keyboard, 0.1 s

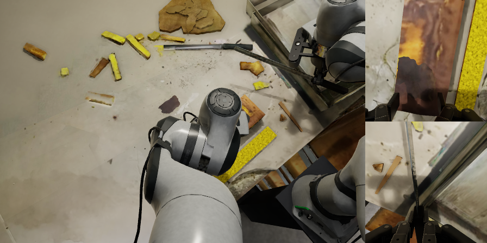R 443 806 403, 27 96 -10, 37 0 93, 17. L 78 853 202, -1 100 0, 75 0 -66, 63. Camera 943, 0 95 31, 100 0 0

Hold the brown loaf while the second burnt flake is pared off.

R> x17 L> s1 x1
